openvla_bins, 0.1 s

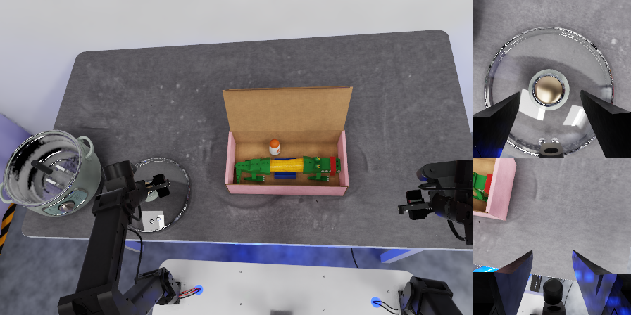R 422 92 749, 8 -1 100, 99 -14 -8, 50. L -258 93 951, -1 -4 100, 95 -31 0, 77. Camera 944, -13 -40 -91

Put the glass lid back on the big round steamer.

128 128 128 128 128 128 146 128 128 130 128 128 128 225
